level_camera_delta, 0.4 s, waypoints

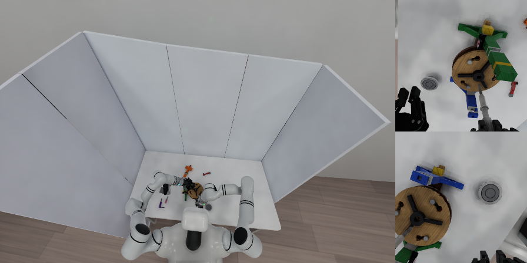R -21 1194 269, -22 98 -3, 42 6 -91, 19. L -53 1122 403, 59 80 14, -21 -2 98, 14. Camera 1334, -1 77 63, 100 2 0

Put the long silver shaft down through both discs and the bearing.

R500500500500500500501 L504512504500496502486
